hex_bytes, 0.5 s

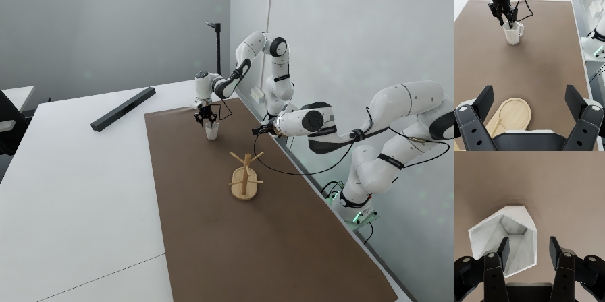R -129 860 1191, 2 100 0, -100 2 4, 52. L 160 618 834, -32 62 72, 91 0 42, 88. Camera 953, 0 67 74, 100 0 0

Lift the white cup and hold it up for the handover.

8018018028097FF806FFF800800800800800800000
